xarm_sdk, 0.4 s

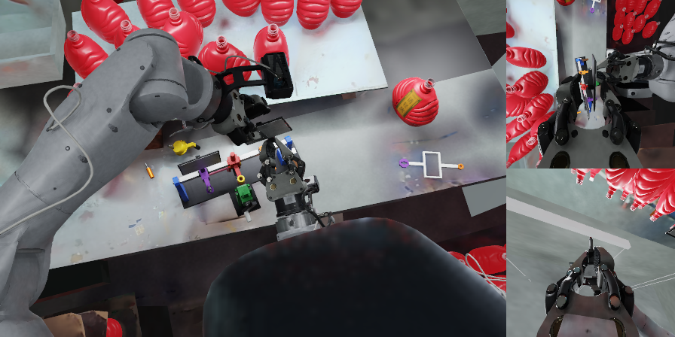R 443 -80 312, 99 -1 13, 5 94 -35, 10. L 450 -51 384, -5 -56 -83, -100 6 2, 32. Camera 163 35 1042, 31 -8 -95, -26 -97 0
right.set_servo_cartesian([442.8, -80.0, 312.2, -69.5, 68.3, -71.3])
right.set_gripper_position(69)
left.set_servo_cartesian([449.6, -51.1, 384.5, 178.7, -34.4, -92.7])
left.set_gripper_position(224)

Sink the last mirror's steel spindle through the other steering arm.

right.set_servo_cartesian([442.8, -80.0, 312.1, -69.3, 68.3, -71.1])
right.set_gripper_position(0)
left.set_servo_cartesian([449.9, -56.9, 374.3, 178.1, -34.0, -92.2])
left.set_gripper_position(230)
